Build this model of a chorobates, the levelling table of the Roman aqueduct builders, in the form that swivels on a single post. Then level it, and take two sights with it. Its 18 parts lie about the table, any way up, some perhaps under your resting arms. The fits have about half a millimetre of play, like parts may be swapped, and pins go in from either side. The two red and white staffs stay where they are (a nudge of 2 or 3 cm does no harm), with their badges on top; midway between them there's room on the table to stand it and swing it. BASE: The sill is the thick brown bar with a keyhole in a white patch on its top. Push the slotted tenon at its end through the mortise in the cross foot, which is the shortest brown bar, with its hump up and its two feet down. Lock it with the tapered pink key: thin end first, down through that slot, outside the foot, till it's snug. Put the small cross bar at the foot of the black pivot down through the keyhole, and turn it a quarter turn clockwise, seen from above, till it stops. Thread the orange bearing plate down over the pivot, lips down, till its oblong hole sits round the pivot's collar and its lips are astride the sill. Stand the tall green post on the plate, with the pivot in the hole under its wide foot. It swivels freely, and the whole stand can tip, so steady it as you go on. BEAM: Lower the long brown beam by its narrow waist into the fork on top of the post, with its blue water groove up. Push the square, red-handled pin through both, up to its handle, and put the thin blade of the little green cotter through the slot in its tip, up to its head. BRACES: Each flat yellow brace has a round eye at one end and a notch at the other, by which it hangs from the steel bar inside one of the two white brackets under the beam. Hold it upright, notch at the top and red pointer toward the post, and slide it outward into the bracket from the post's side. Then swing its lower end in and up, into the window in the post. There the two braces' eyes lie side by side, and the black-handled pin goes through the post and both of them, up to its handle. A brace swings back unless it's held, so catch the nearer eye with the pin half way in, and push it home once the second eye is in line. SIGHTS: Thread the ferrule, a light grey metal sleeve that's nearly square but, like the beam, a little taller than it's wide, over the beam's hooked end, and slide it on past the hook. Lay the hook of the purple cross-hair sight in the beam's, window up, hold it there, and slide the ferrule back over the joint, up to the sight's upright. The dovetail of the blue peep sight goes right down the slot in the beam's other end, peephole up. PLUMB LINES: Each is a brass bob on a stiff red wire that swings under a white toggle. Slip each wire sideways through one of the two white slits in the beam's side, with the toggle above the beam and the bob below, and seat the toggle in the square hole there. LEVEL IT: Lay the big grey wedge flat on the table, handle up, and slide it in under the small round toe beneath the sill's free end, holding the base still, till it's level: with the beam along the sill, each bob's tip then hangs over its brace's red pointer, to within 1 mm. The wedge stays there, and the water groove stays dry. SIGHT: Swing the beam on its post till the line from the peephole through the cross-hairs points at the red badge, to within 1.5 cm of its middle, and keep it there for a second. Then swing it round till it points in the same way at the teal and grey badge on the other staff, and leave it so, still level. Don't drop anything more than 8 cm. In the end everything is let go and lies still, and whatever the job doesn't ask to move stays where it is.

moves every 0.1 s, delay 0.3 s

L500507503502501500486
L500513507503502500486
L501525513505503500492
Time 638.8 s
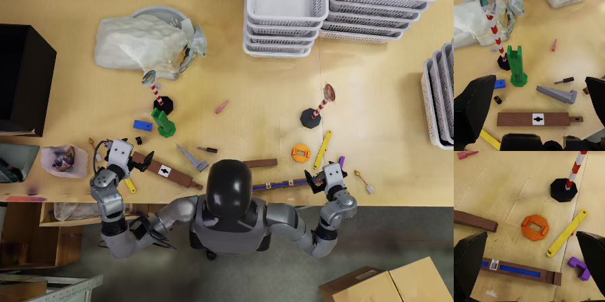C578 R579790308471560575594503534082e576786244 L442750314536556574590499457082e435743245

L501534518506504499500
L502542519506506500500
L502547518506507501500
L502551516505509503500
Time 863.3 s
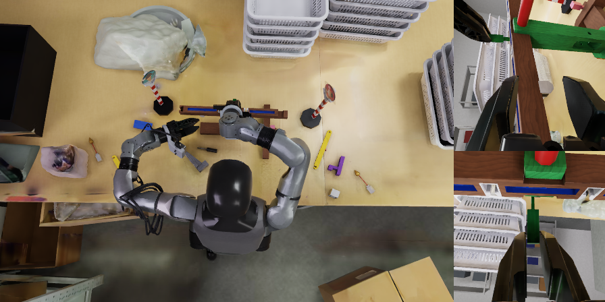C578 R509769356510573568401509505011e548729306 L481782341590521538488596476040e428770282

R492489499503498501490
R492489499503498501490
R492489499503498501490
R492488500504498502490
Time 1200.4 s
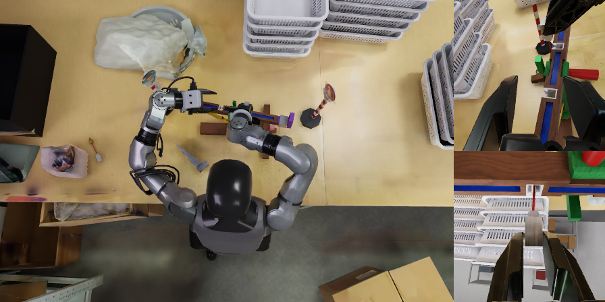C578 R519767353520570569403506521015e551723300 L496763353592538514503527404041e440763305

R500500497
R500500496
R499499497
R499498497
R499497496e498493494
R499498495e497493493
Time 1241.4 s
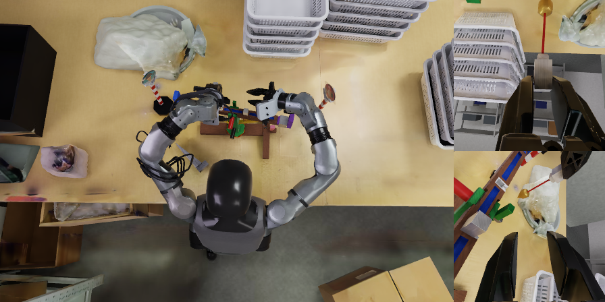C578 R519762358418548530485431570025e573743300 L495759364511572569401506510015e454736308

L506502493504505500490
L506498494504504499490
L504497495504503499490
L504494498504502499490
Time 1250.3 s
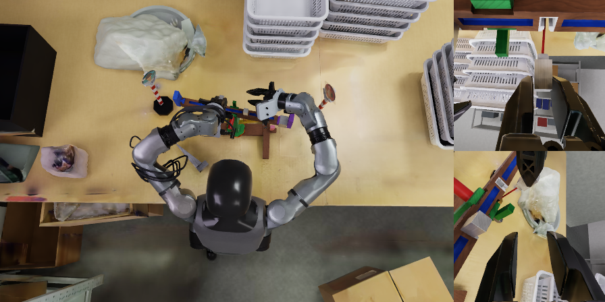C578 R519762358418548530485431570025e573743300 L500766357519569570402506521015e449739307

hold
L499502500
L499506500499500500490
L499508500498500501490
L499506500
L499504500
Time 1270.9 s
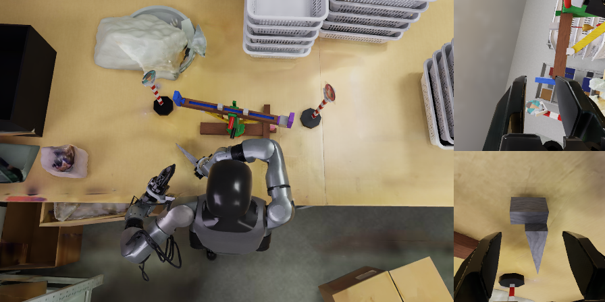C578 R481819311482597518425499433055e532757313 L460785306557461572522592533025e436772240

R501502500
R501502500
R501502500
R501502500
R501502500
R501502500
R501502500
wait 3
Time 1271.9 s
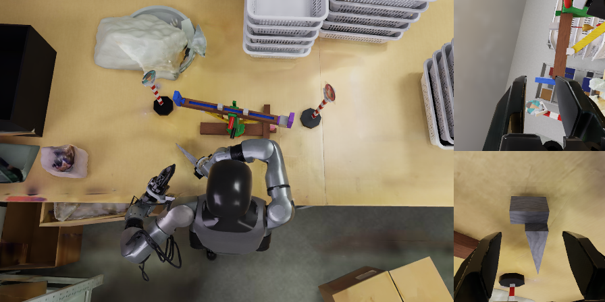C578 R481819311482597519425499433055e532757313 L460785306557461572522592533025e436772240

hold
R500507500500501500512
R500515501500502500512
R499521503501502500507
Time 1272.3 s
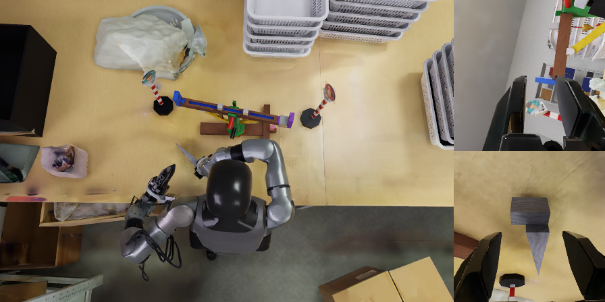C578 R481819311482597519425499433055e532758313 L460785306557461572522592533025e436772240

R499522505
R499519505
R499516505
R499512504
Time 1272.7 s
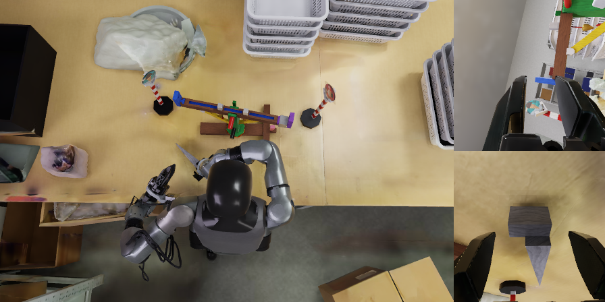C578 R481825311483597519425499434067e531761312 L460785306557461572522592533025e436772240

R499510503
R500506502
R500503501
hold
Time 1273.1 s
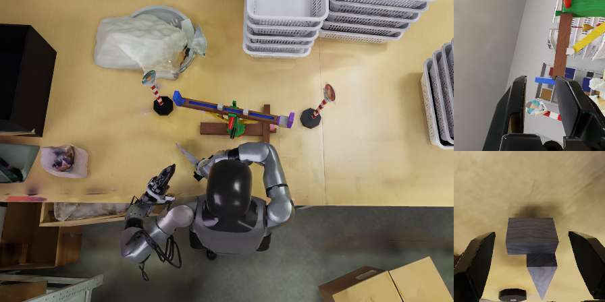C578 R481830312483597519424500435067e530764312 L460785306557461572522592533025e436772240

hold
hold
R500500500500500501460
R500500500499500501460
R500500500499500500460
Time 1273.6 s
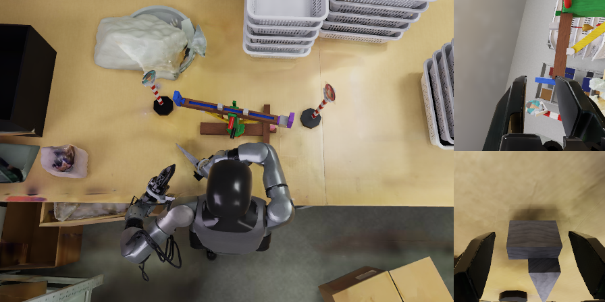C578 R481831312483597520424500435067e530764311 L460785306557461572522592533025e436772240

R501500501500500500460
R501499500500500500460
R500499499500500500460
hold
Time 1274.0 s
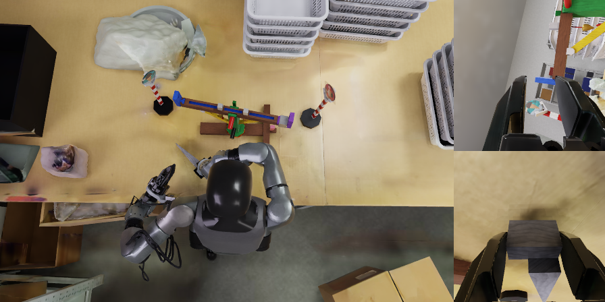C578 R481831312482596520424499435044e530765311 L460785306557461572522592533025e436772240

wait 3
R500494501
R500488501
R500478500499502501490
R500473498497503501490
R499473497494507503490
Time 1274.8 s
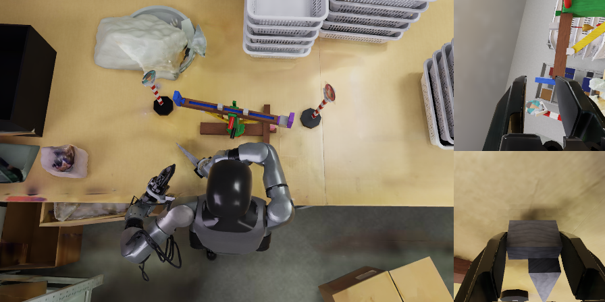C578 R481831313482596520424500435044e530764312 L460785306557461572522592533025e436772240

R498475497492511505490
R497479497490514507490
R496482497489516508490
R494482497488518508490
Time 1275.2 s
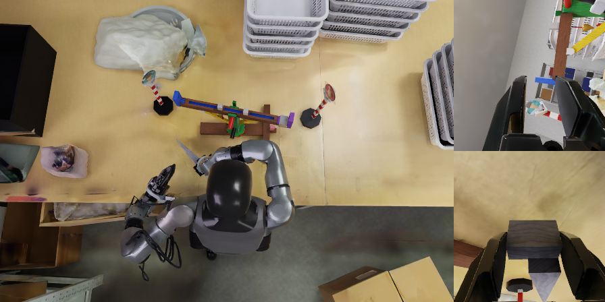C578 R481823313482597518420497440044e532760313 L460785306557461572522592533025e436772240

R493481498487519508490
R491479498486519509490
R491479499486519509490
R490478499486519509490
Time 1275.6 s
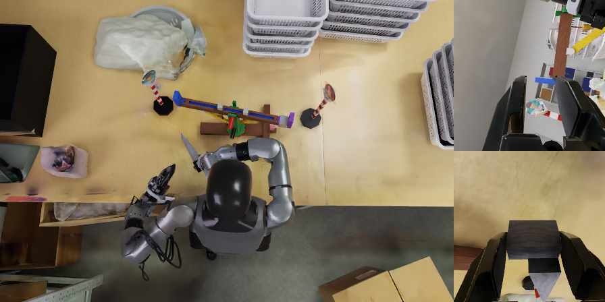C578 R480817313477597510411484458044e536760314 L460785306557461572522592533025e436772240

R490479499485519509490
R490479499485519509490
R490479500485518509490
R490479500484517509490
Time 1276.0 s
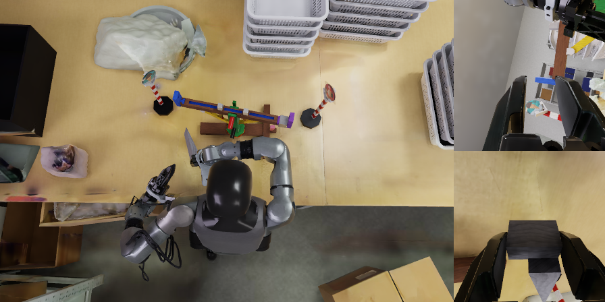C578 R477810313470595501406470484044e539760314 L460785306557461572522592533025e436772240

R491479501484517509490
R491480501484518509490
R492480502484518509490
R492480501483517509490e505499500
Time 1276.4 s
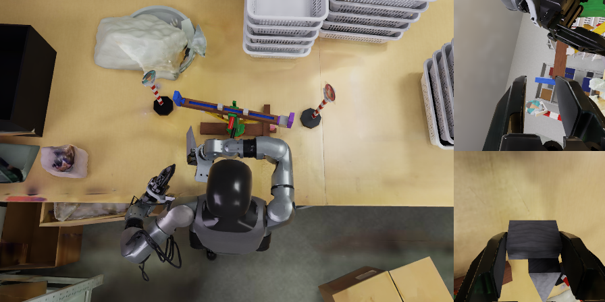C578 R474805313460591491408461510044e541762314 L460785306557461572522592533025e436772240

R491480502483516509490e505499500
R492481502483516509490
R492480503483516510490
R493480504482516509490
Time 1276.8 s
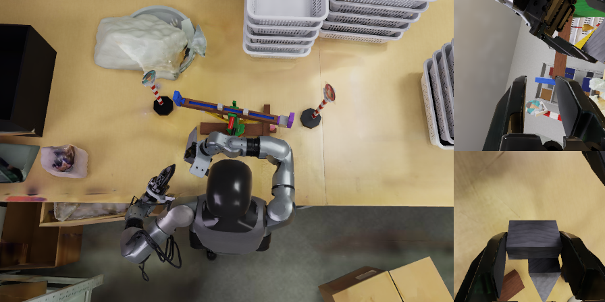C578 R472799313450585484417459538044e542763314 L460785306557461572522592533025e436772240

R492479504482515509490
R492477506482515509490
R492477506483515510490
R492477506484514509490
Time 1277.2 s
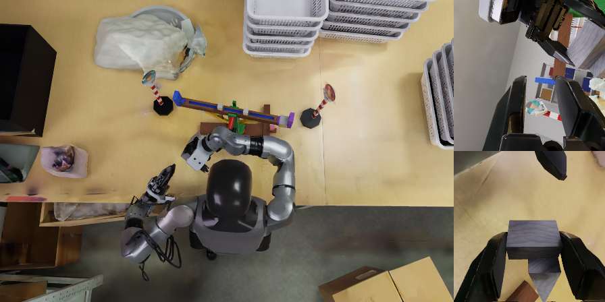C578 R470794315439576478431463562044e544765313 L460785306557461572522592533025e436772240

R492477505485512508490
R492479504488510507490
R493481504491508506490
R494485503493506505490
